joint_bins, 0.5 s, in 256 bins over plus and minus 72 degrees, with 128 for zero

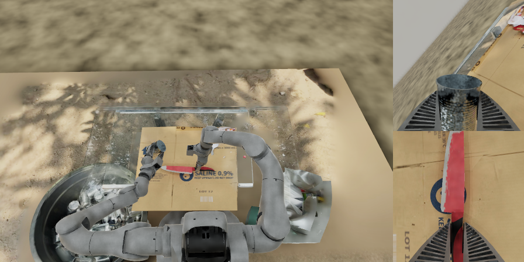R joints 46 -11 -125 -75 70 -42 40, 475 13 48, -13 18 -98, 99 -8 -14, 21. L joints 49 84 42 -130 -31 18 32, 567 255 150, 92 -17 -36, -38 -62 -68, 71. Camera -100 27 1377, 54 -1 -84, -2 -100 0

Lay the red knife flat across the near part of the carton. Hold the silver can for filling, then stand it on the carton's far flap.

123 130 129 133 121 131 132 0 141 123 119 134 134 118 131 127
